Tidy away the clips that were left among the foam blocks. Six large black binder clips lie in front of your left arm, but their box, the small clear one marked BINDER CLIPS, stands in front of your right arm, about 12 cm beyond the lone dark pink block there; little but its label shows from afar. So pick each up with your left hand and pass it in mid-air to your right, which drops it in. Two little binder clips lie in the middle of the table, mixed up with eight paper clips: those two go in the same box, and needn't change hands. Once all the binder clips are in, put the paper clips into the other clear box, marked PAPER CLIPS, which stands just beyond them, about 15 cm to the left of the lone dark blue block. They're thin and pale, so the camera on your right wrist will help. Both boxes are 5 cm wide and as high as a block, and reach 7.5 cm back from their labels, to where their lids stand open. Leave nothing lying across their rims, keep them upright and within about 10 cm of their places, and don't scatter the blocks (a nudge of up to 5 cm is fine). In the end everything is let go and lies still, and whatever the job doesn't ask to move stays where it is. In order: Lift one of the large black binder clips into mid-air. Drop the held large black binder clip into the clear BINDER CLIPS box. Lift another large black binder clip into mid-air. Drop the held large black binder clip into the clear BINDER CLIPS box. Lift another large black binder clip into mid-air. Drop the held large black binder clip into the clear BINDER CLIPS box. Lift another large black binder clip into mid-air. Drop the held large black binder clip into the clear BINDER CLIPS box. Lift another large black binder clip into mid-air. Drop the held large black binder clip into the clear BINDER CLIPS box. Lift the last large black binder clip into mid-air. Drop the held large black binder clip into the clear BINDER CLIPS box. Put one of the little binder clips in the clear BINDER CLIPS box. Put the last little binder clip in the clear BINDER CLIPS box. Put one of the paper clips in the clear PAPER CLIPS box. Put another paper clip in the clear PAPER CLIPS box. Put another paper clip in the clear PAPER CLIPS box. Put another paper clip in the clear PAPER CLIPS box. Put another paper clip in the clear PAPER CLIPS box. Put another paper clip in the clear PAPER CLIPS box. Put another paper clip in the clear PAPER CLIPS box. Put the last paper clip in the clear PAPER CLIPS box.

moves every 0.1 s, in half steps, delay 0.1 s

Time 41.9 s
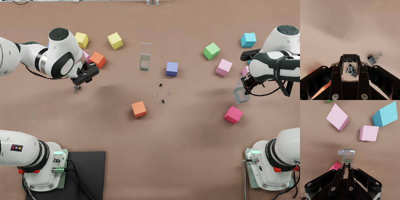C569 R618730355503598483598501520015e630586278 L416736373500600499419499442029e381589296

R501578497
R501566497 L502498499502494499490
R499550498499506498490 L504496500502488499490
R500530500502506499490 L518488499500458496490
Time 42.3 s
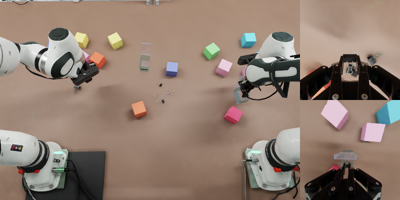C569 R618739354503598482598501521015e630587285 L416736373500600499419499441029e381589296

R500514504504506498490 L531478499499432494490
R502506508504504498490 L546466500498402492490
R502504508 L555456500498384492490
R501504506 L558448498495374491490
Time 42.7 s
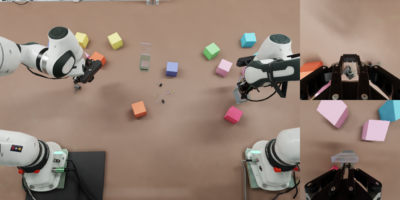C569 R618740354503598482598501520015e630587288 L421735374505600500452502412029e381589295

R501502506 L559444495492370490490
R502486504502502499514 L557440492491370491490
R501470502502498499513 L554440491488368491490
R492438502501494502513 L554440491484368491490
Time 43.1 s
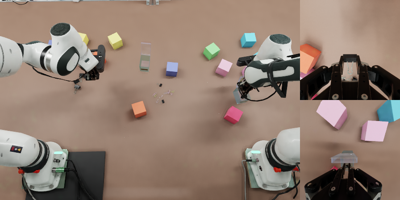C569 R618740355503598483598500519022e630587287 L431729374511599501518499402029e382588293

R482408501501490502506 L554442491484368491490
R435396506502476504500 L554442491481368490490
R390398508502464508500 L554444491478368489490
R341410509501450511500 L554444491476368490490
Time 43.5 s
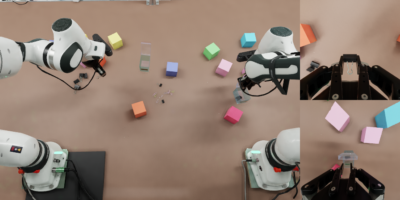C569 R613729358505598483597499526028e630586282 L440722375516599501576488436029e382588290

R316422509499444514500 L554444491474370489490
R304430513496440518505 L554444491474370489490
R304436516493440520505 L553444492471370489490
R301444520493440529505 L551444493469370489490
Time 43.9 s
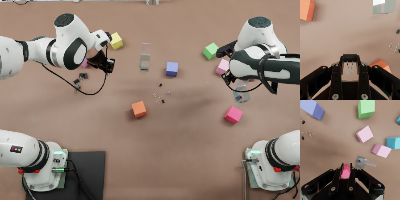C569 R586718361506599488585501552033e628587279 L449716375522597502597478500029e383588288

R298450522493440538500 L549444494467370490490
R297452524498440547500 L549444494465370490490
R298450526502440554500 L547444495464372488490
R296448527508440557500 L547444495462372489490
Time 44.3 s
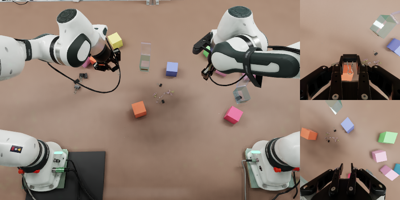C569 R557709365490599489565515575033e625587285 L458709375528596502573477564029e384587287

R298446526513440557500 L545444496460372490490
R298446526519442556500 L543448495460380490490
R295446525521444555500 L540450494460390490490
R293444526525444555500 L526462493469418494490
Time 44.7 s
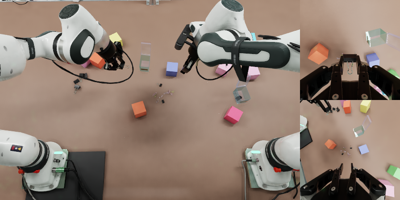C569 R529701369467594493535519592033e621589292 L467703375533594503519490598029e384587286

R294444528529446553500 L515470494477444496490
R300446530531448552500 L503478494486468499490
R307448530532452551500 L499484494491482500490
R347460524525464541500 L494488494494490501490
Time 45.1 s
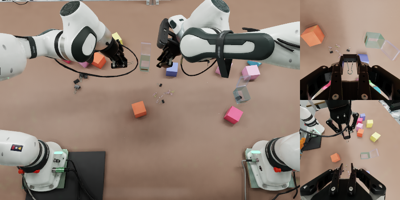C569 R504693372448586496510510599033e617591299 L469701375535594502498498600029e384588286

R385472519519474531500 L495488491496492502490
R430484513511484519500 L495488491496494502490
R459488509505490513500 L495488491496494502490
R475488504502494508500 L494488494
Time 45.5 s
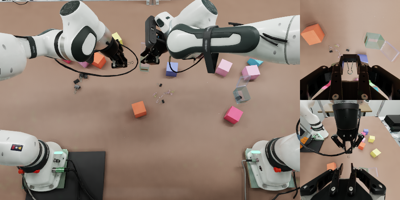C569 R488690375438579497496501600033e612594307 L469701375535594502496500600029e385587285

R482488501502496508500 L495490496
R485490497501496506500 L496494497
R485492497501496506500 L498498496
R487494498501496506500
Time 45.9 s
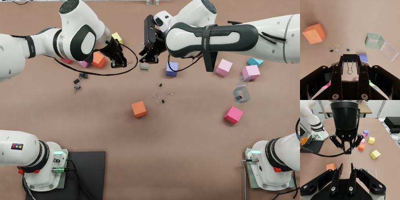C569 R487689375437578497495500600033e612595307 L469699374534594502494500600029e385587284

R490496499
R494500501 L497504499
L497504499
L497504499
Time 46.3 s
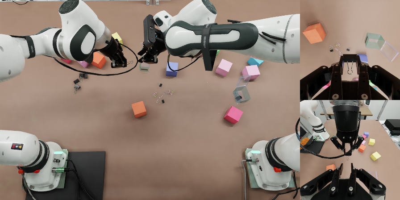C569 R486689375436576497494500600033e612595308 L469699374534594502494500600029e385587284

L497504499
hold
hold
hold
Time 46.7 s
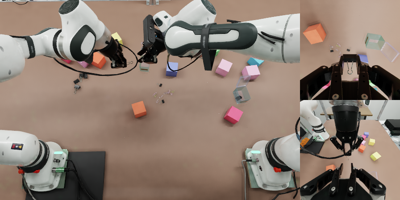C569 R486689375435576497494500600033e611595308 L469699374534594502494500600029e385587284

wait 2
R497502499
R493506499
R476522497
R459538495
R445552496
R437560498
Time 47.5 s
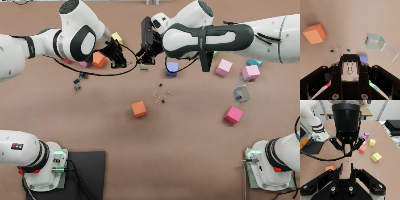C569 R483691374435576497494499600033e610597310 L469699374534594502494500600029e385587284

R449550503498502496500
R463536507
R481520511497504495500
R495506512498504496500
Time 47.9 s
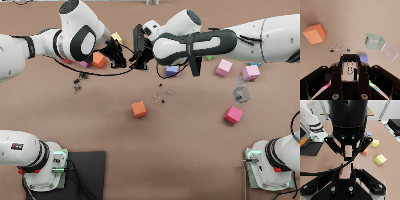C569 R474699373434575496493500600033e605601315 L468699374534594502494500600029e385587284

R503500510500504496500
R507500508500504496500
R507500505499504494500 L500500500502502499490
R507502505499504494500
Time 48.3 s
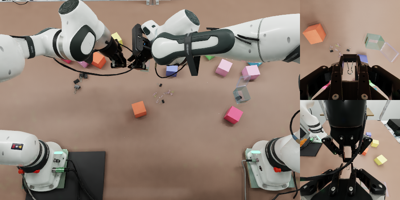C569 R474699373434575496494500600033e604602316 L468699374534594502494500600029e385587284

R506502503500500496467
R504500500503498496467
R504500498501498497468
R503500496501498497483
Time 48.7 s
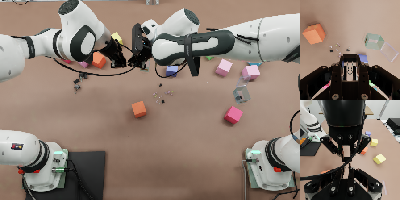C569 R474699374435576497495500600015e604602316 L468699374534594502494500600029e385587284

R503500496500498500486 L499500498500500500534
R503498496500498500486 L496498497498498501534
R503498496500498500486 L476498497498498501534
R504498498 L457498496498498501525
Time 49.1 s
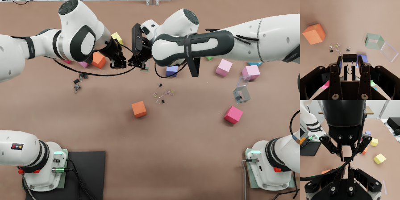C569 R474699374436577496494500600015e604602316 L468699375534594502494500600049e384587283

R513498500 L425508493502512504514
R522498499 L402518487506524506500
R546498497 L380542481517556514500
R570500494 L368560479524584519500
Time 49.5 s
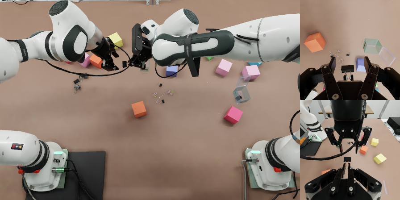C569 R475700375436577496495500600015e605602316 L456702375533594503506495600063e383587280

R577500490 L360578476527606524500
R575498484 L357588480528616526500
R556498481 L355592486529624528500
R539496479 L356594487527626529500
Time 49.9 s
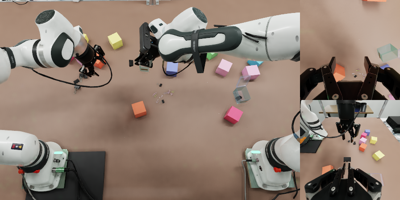C569 R483700376436577496494500600015e608600315 L437712373525597501554485583063e381587278

R523498480 L359596488523630529484
R515498482 L360598490517630527484
R515498485 L364600492512630526484
R514498488 L365604494507630526500
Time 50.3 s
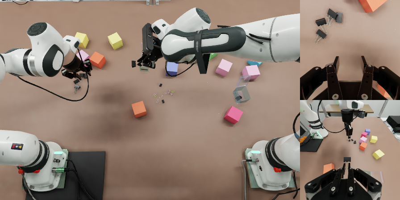C569 R485700374436577496494500600015e609598313 L412727370511599501597489520047e379587282

R514498492 L387590498504608523500
R511498496 L409576500501588518500
R506498499 L447552504498554513500
L473532505498532508500
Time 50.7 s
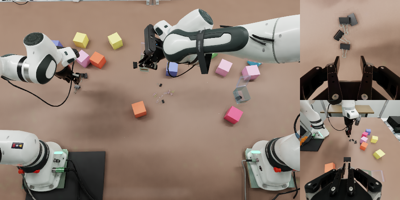C569 R487700373436577496493500600015e610597312 L396738368502600500596498472046e377587288

L489518508498516505500
R495500503 L494512510500510504500
R495500503 L494510510500506504500
R496500502 L494510510
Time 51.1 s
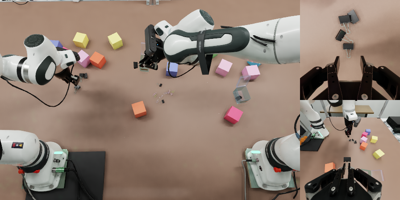C569 R487699373436577496494500600015e611597311 L395739368501600500594499466046e377587290

R496502502 L495510507
R496502502 L498510508
R496502502 L502506508
R496502502 L506502506
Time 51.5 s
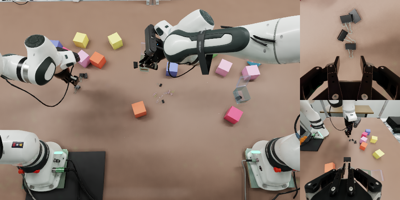C569 R487699373436577497494499600015e611597311 L394740369500600500593500464046e377588292

R496502502 L506500503
R496502502 L504498500
R496502502
R496502502
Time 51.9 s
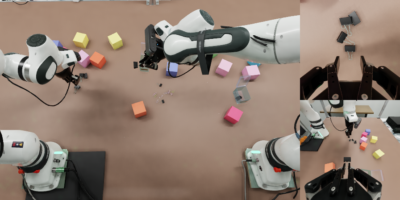C569 R487699373436577497494499600015e611597311 L395740369500600500594500465046e377588293

R496502502
R496502502
R496502502
R496502502
R496502502
R496502502
R496500502
R496500500
R496498500
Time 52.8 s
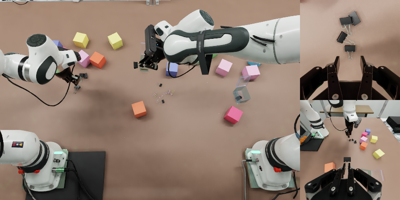C569 R487700373436577496494500600015e610597312 L395740369500600500594500465046e377588293

R496498500
R496498502
hold
hold
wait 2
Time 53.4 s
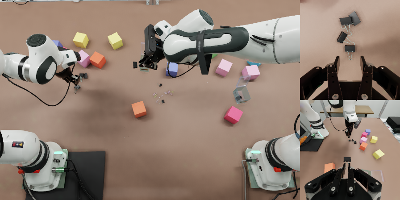C569 R487699373436576496494500600015e610597312 L395740370500600500594500465046e377588293

hold
hold
hold
hold
hold
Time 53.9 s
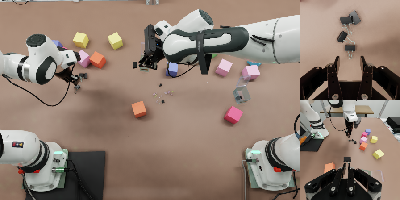C569 R487700373436576496494500600015e610597312 L395740369500600500594500465046e377588293

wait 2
R512502498498502496490 L501506502
R522504495497504495490 L503512501499502498500
R570516487486516483490 L503536501499504498500
R617526477477528471490 L504558503499506498500
R670534464471540459490 L505580504
R705532454470546450490 L507596508
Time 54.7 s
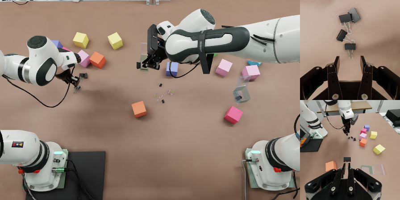C569 R495704374441581495504510599015e612596309 L394743368499600500593501462046e377589296

R725528445473552446490 L506586511
R735528442477556444490 L506572511
R737530441479558445490 L506548515
R740532442481560444490 L506528519
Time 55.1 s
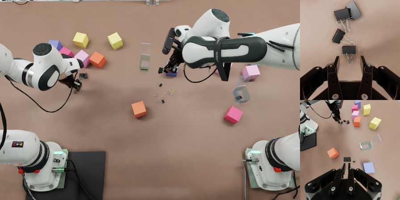C569 R523710369461592494533520592015e618591298 L394752366499600499592500462046e376591305

R740534447485562444490 L507520521
R736536449490562444490 L507520521
R734536449494562447490 L506522519
R732534449496564450490 L505526518
